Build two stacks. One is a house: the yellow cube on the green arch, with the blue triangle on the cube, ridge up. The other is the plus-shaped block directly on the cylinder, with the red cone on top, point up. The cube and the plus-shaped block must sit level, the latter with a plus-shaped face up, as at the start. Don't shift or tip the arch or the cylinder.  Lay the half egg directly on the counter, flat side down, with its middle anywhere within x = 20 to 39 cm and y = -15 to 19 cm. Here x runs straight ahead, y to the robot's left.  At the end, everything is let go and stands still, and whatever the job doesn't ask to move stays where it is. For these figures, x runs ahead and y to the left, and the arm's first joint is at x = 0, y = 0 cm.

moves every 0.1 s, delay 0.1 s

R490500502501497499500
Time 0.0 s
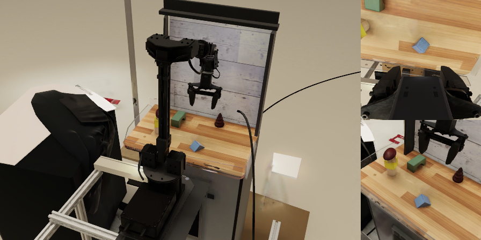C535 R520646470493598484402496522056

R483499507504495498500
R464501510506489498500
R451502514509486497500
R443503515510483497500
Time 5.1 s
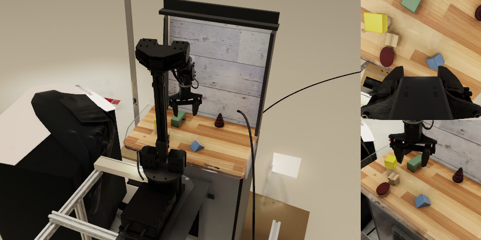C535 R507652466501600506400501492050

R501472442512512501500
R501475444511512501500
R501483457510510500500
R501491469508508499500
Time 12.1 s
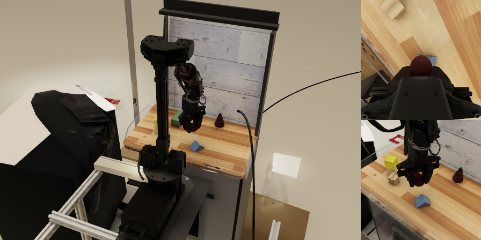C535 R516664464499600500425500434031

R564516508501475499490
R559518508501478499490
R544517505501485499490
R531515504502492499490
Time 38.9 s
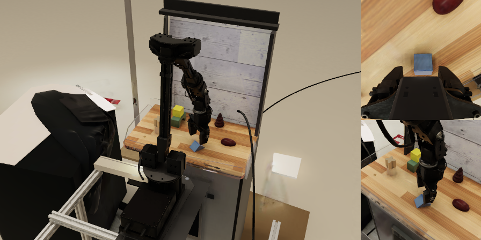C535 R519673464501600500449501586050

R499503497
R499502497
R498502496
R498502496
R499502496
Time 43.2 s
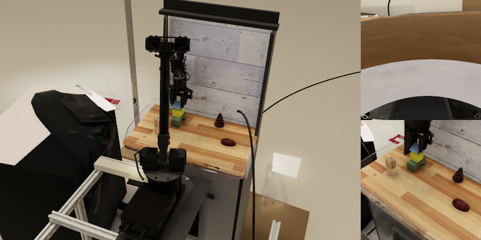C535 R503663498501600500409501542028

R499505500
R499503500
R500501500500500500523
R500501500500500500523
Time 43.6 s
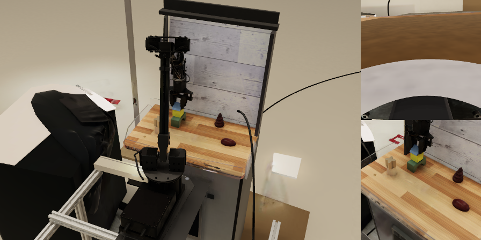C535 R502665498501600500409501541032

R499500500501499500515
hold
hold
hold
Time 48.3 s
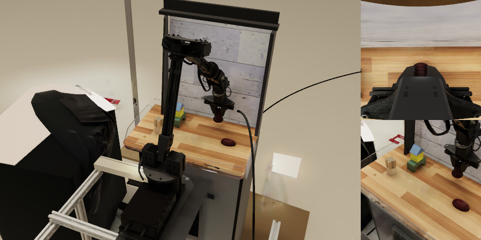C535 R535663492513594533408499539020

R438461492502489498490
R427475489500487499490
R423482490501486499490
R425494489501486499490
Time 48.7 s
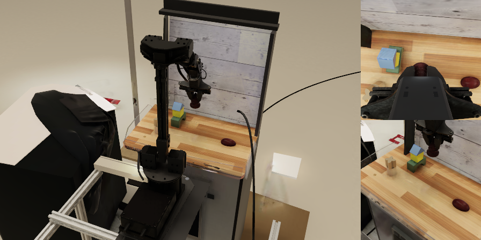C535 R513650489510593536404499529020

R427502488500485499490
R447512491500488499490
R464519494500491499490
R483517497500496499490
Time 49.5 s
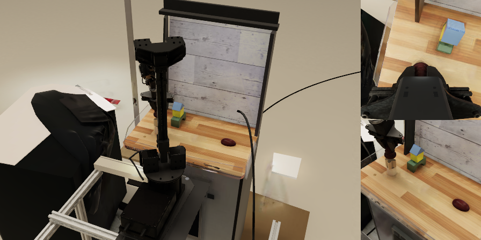C535 R487657484505593537401500514020

R499501499
hold
hold
R500503499
R500506499
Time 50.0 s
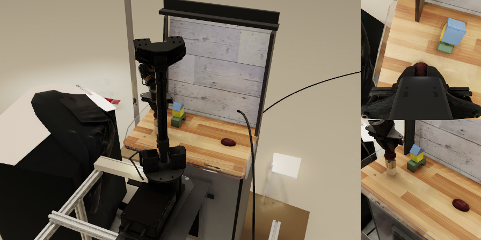C535 R487657484505593537401500514020

R499505499
R500503500
R500501500500499500528
R499501500500499500528
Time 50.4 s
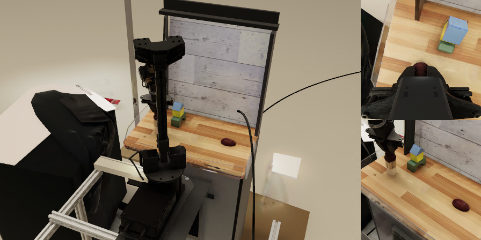C535 R487659484505593537401500514024

R500500500500500500518
hold
hold
hold
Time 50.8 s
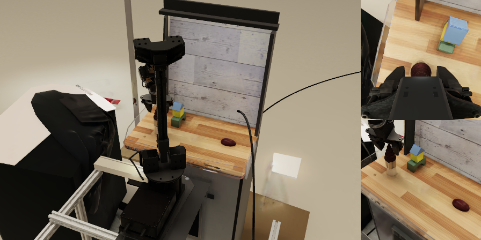C535 R487659484505593537401500514046

R500490500
R500481500
R499471496501500500510
R498464495503500501510
R496465487504500501506
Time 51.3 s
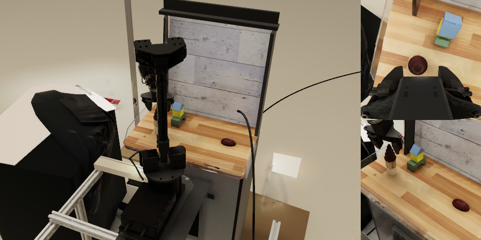C535 R488654481507594534401503513053

R495472478
R493478474
R495486470
R496491478
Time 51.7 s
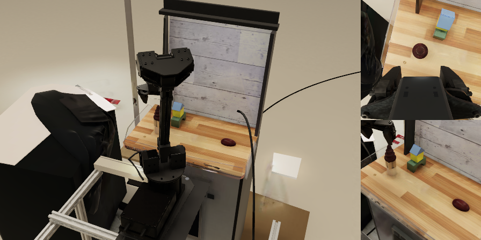C535 R486644473506593537401500514056

R497494486
R499497492
R500498497
R501499499
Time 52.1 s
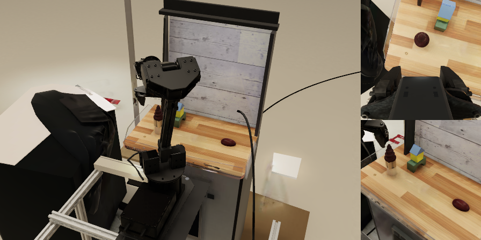C535 R484642468505592538401500513056

R501499498
R501499498
hold
hold
hold
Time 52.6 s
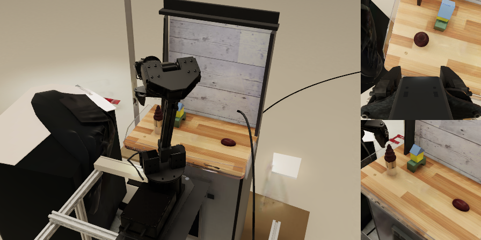C535 R485642468505592538401500513056

hold
hold
hold
hold
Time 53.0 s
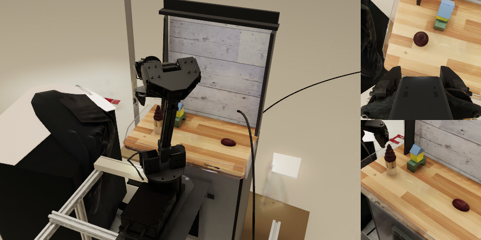C535 R485642468505592538401500513056

hold
hold
hold
hold
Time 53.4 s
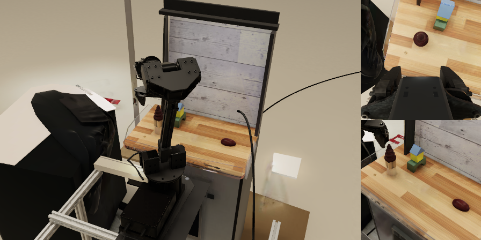C535 R485642468505592538401500513056

hold
hold
hold
hold
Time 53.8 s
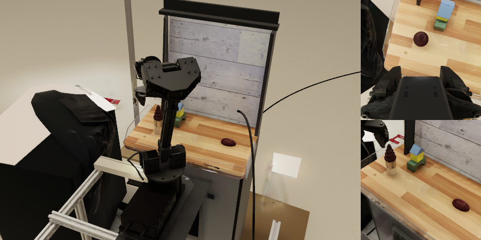C535 R485642468505592538401500513056

done
